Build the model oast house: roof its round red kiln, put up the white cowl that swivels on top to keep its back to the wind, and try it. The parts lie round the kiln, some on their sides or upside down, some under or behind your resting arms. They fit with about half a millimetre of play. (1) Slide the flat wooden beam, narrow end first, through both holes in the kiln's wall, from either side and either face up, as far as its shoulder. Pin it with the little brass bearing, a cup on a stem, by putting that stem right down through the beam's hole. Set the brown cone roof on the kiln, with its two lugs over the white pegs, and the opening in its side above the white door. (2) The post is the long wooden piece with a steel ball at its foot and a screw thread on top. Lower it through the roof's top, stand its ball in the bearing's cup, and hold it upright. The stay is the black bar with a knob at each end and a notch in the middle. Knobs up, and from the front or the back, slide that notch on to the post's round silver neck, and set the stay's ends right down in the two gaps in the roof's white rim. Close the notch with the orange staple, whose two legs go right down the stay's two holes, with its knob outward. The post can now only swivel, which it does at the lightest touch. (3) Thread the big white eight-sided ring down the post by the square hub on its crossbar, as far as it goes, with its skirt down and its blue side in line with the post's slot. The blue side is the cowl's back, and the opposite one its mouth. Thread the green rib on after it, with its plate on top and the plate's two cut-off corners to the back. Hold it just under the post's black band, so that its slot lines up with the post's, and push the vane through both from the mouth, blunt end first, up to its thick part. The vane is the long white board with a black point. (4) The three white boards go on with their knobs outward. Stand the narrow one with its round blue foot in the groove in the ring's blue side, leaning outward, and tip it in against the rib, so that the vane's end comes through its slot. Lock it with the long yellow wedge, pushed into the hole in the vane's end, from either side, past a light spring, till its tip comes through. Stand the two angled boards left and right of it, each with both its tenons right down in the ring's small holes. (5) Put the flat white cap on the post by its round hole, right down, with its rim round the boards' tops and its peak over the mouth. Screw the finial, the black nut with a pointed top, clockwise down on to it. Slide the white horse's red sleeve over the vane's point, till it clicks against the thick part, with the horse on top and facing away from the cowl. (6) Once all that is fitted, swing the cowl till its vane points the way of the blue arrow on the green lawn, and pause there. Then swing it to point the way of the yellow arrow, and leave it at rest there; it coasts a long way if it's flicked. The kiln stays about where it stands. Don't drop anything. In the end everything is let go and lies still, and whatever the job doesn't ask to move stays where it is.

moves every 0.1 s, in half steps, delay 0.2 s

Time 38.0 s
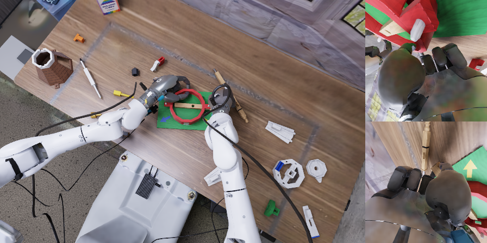C577 R538728316540592498493501400021e536662194 L505729335577564500501500600008e378678261

R474498506 L495502505
R468498505 L495502505
R464498506503496503490 L495502505
R461498507503494503490 L497502503
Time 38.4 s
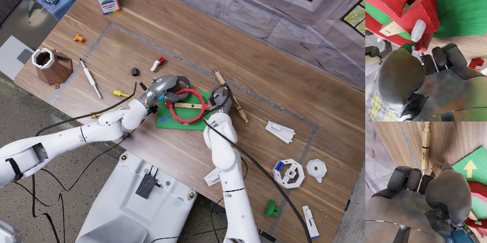C577 R537728316541591497491501400021e535662194 L505729335577564500501500600008e378678261

R500500500500500500490 L497502503
R500500500 L497502503
R496500501 L497502503
R496500501 L497502503
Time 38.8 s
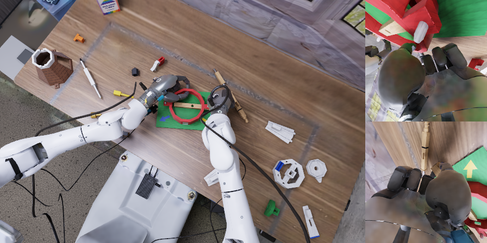C577 R537728316541591498491501400021e535663193 L504729335577564500500500600008e378678261

R496500501502500500490 L497502503
R496502501504500499490 L497502503
R496502501506498499490 L497502503
R496502501506498499490 L497502503
R496502501 L497502503
R496502501 L497502503
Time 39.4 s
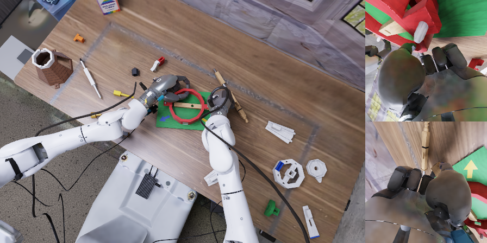C577 R537729316542591500492504400021e535663192 L504729335577564500500500600008e378678261

L497502503
L497502503
L497502503
L497502503
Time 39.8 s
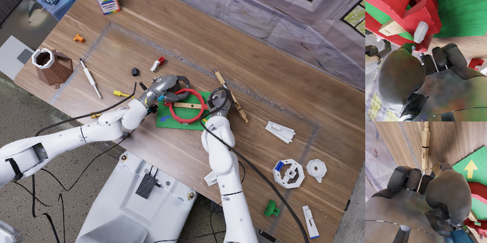C577 R537729316542591501492505400021e535663192 L504729335577564500500500600008e378678261

L497502503
L497502503
R494500499 L497502503
R492500500
R490500500
R500500500
hold
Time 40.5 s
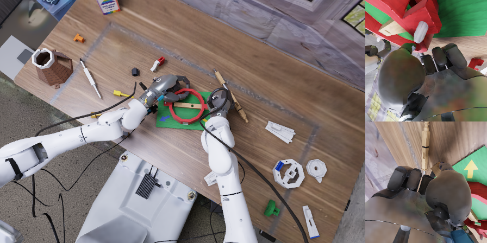C577 R537729316542591501491505401021e535664192 L504729335577564500500500600008e378678261

hold
hold
hold
R504500499
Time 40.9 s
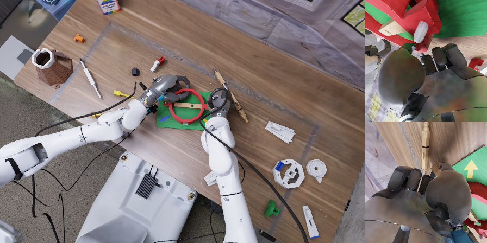C577 R537729316542591501491505401021e535664192 L504729335577564500500500600008e378678261

R508500500
R508500500
R508500500
R507500497
R507500497
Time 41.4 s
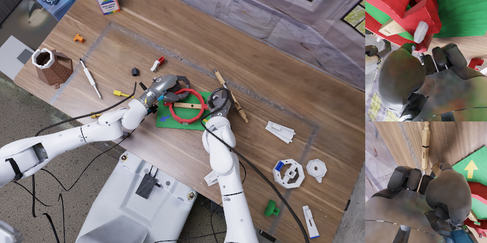C577 R537729316541591502492505400021e535663192 L504729335577564500500500600008e378678261

R507500497
R507500497 L497502503
R507500497
R506500499
R504500499
R501498496
R499498498
R497498497 L497502503
R494498499 L497502503
R492498500 L497502503
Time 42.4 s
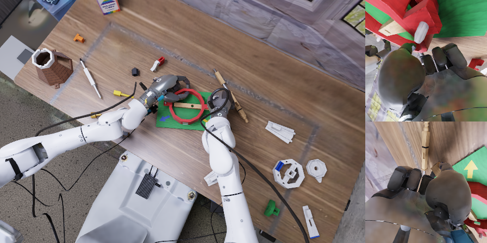C577 R537729316541591501491505401021e535663191 L505729335577564500501500600008e378678261

R489498502 L495502505
R487498503 L495502505
R485498503 L495502505
R483498504 L495502505
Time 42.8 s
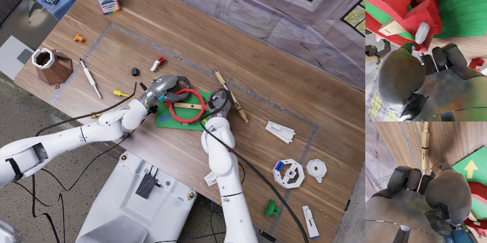C577 R537728315542591501491505401021e535664191 L505729335577564500501500600008e378678261

R481498504 L495502505
R478498505 L495502505
R472498506 L495502505
R468498507 L495502505
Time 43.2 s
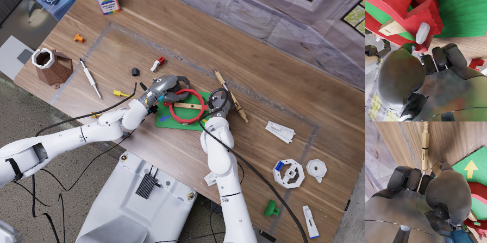C577 R537728315542591500490505401021e535664191 L505729335577564499501500600008e378678261

R466498506 L495502505
R500500500500500500490 L495502505
R500500500 L497502505
L497502503
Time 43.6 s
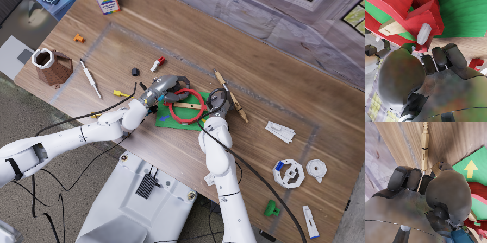C577 R537728315543590500489505401021e535664191 L505729335577564500501500600008e378678261

L497502503
L497502505
R500500502 L497502505
R502500500 L495502503
L497502503
R502500499504500499490 L497502505
R502498499 L497502505
R502498499506500499490 L495502503
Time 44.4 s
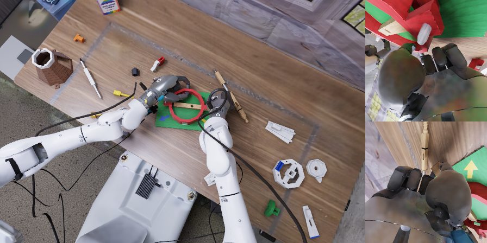C577 R537728315543591501490506401021e535664191 L505729335577564500501500600008e378678261

R502498499506500499490 L495502505
R502496499506500499490 L495502505
L495502505
L495502505
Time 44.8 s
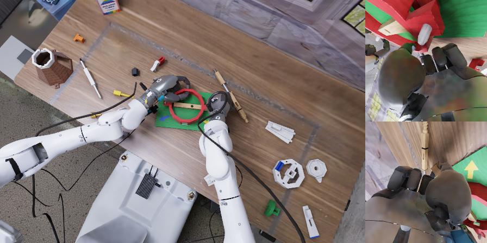C577 R537729314543590504490509401020e535665189 L505729335577564499501500600008e378678261

R501496502 L495502505
R501496502 L494502507
R501496502 L494502507
R501496502 L495502505
R501496502 L495502505
R501496502 L494502507
R500498502 L494502507
R498498501 L495502505
R495498503 L495502505
R493498503 L494502507
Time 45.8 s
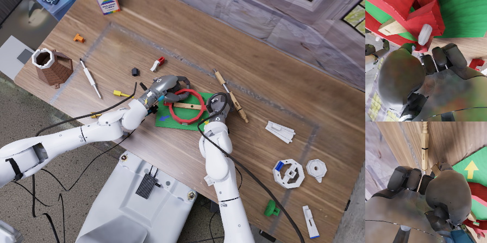C577 R537729314543590505490510401020e535665188 L505729334577564499501500600007e378678261

R491498502 L494502507
R489498504 L494502507
R487498503 L494502507
R485498505 L494502507
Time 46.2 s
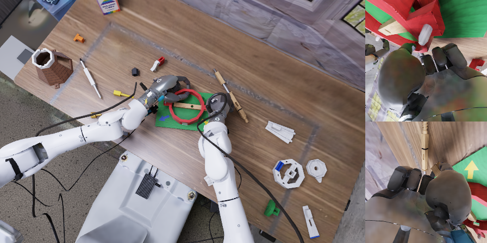C577 R537728314543590504489510401020e535665188 L505729334577564499501500600007e378678261

R483498504 L495502505
R480498506 L495502505
R478498505 L494502507
R476498505 L494502507
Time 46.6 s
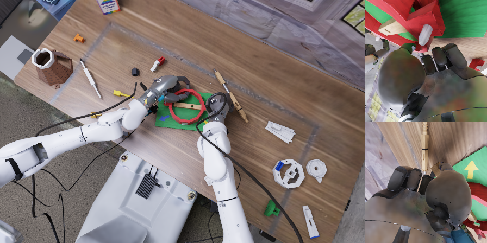C577 R537728314544590504489510401020e534665188 L505729334577564499501500600007e378678261

R500500500500500500490 L494502507
L495502505
L495502505
L495502505
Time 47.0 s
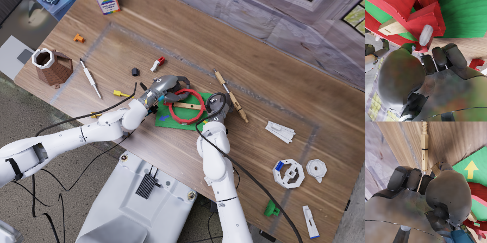C577 R537728314544590504488510401020e534666188 L505729334577564499501500600007e378678261

R498500501502500500490 L495502505
R498500500504500499490 L494502507
R498500500506500499490 L495502505
R496502499506500499490 L495502505
L495502505
L495502505
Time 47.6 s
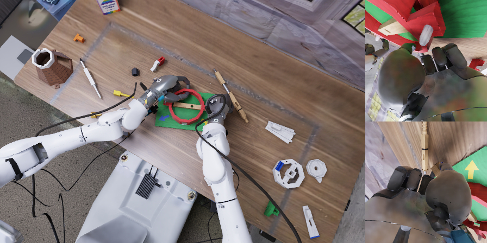C577 R537729314544589506488513402020e534666187 L505729334577564499501500600007e378678261

L495502505
L495502505
L495502505
L495502505
L495502505
L495502505
R496500499 L495502505
R494500501 L495502505
R492500500 L495502505
R490500500 L494502507
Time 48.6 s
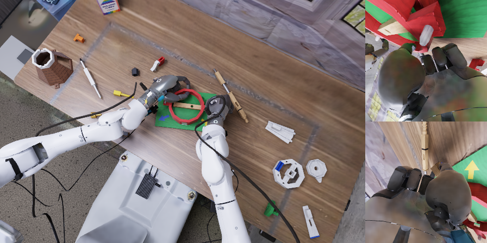C577 R537729314545589507488514402019e534666186 L505729334577564499501500600007e378678261

R487500501 L494502507
R485500503 L494502507
R483500502 L494502507
R481500504 L494502507
R477500503 L494502507
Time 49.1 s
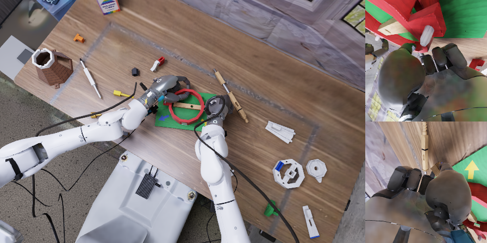C577 R536729314545589506487514402019e534667186 L505729334577564499501500600007e378678261

R500500500500500500490 L494502507
L495502505
L495502505
L495502505
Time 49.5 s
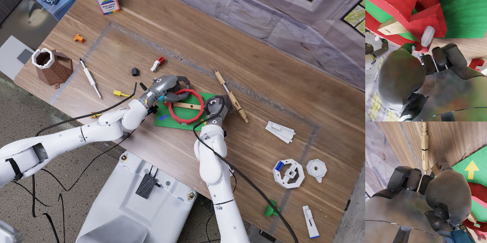C577 R536729313545589506487514402019e533667186 L505729334577564499501500600007e378678261

L495502505
R500500502502500499490 L495502505
R500502500506500499490 L495502505
L495502505
L495502505
L497502505
L497502505
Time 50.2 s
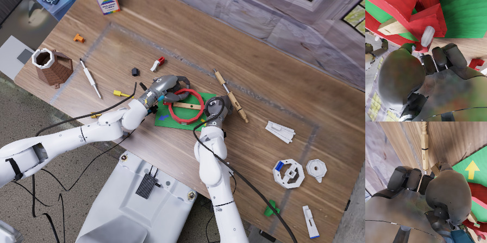C577 R536729314545589509487516402019e533667185 L505729335577564500501500600007e378678261

L495502505
L495502505
L497502505
L497502505
R496500499 L495502505
R494500501 L495502505
R492500500 L497502505
R489500502 L497502505
R487500501 L495502505
R485502503 L495502505
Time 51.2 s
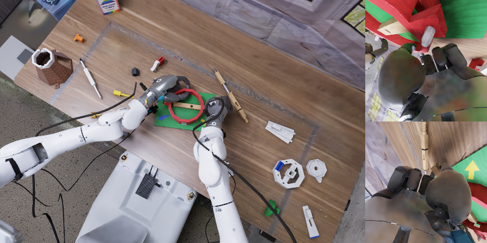C577 R536729313546589508486516402019e533668185 L505729335577564500501500600007e378678261

R483502502 L495502505
R481502502 L497502505
R475500502 L497502503
R470500503 L497502503
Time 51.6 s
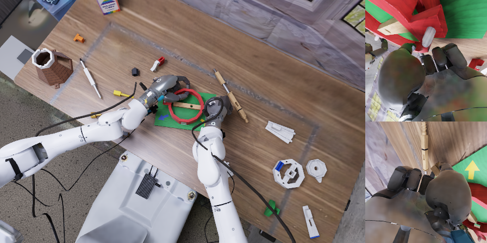C577 R536729313546588508486516402019e533668185 L505729335577564500500500600007e378678261

R500500500500500500490 L497502503
R500500500 L497502503
R500500502 L497502503
L497502503
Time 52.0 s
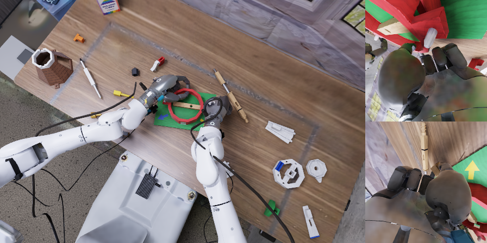C577 R536729313546588508485516402019e533668185 L504729335577564500500500600007e378678261

L497502503
R504500501 L497502503
R508500500 L497502503
R508500500 L497502503
R508500500 L497502503
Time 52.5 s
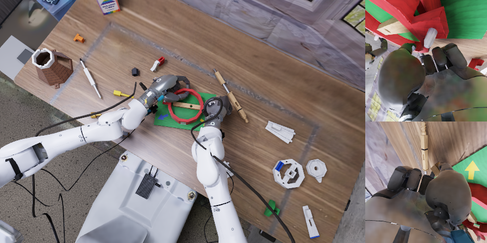C577 R536729313546588508486516402019e533668185 L504729335577564500500500600007e378678261

R508500500 L497502503
R508500500 L497502503
R506500499 L497502503
R506500499 L497502503
R506500499 L497502503
R506500499 L497502503
R506500499 L497502503
R504500499 L497502503
R504500499 L497502503
L497502503
L497502503
R500500498504502499490 L497502503
R501498496510502500490 L497502503
R497498497508500500490 L497502503
R494498499 L497502503
